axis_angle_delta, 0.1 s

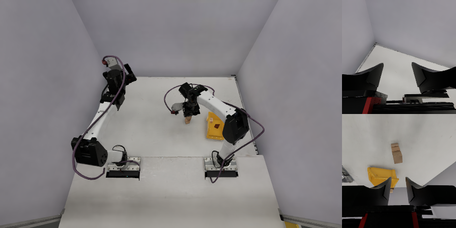R 308 -146 155, 12 3 -99, 96 24 12, 46. L 439 287 341, 96 19 -19, 23 -94 24, 92. Camera -170 12 967, 49 0 -87, 0 -100 0

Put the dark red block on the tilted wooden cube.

right position: -1.4 -3.7 0.2; rotation: 0.26 -0.09 -0.96 9.2; gripper: 3.9
left position: 0.0 0.0 0.0; rotation: -0.08 -0.98 0.16 0.1
